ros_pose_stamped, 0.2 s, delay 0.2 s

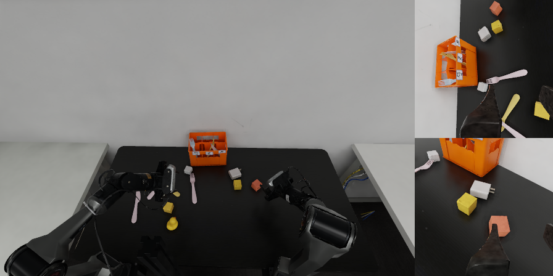R 348 -291 104, 71 44 -55, 59 -80 12, 62. L 276 99 226, 43 -54 -73, -84 5 -53, 61. Camera -129 -57 919, 67 4 -74, 3 -100 -2
right_pose: {position: {x: 0.3484, y: -0.2911, z: 0.1041}, orientation: {x: -0.827, y: -0.304, z: -0.463, w: 0.096}}
right_gripper: {position: 0.0617}
left_pose: {position: {x: 0.2760, y: 0.0992, z: 0.2262}, orientation: {x: 0.581, y: -0.725, z: 0.370, w: 0.002}}
left_gripper: {position: 0.0614}

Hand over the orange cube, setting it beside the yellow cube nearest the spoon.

right_pose: {position: {x: 0.3468, y: -0.2910, z: 0.1059}, orientation: {x: -0.827, y: -0.303, z: -0.464, w: 0.096}}
right_gripper: {position: 0.0624}
left_pose: {position: {x: 0.2760, y: 0.0992, z: 0.2262}, orientation: {x: 0.581, y: -0.725, z: 0.369, w: 0.002}}
left_gripper: {position: 0.0616}
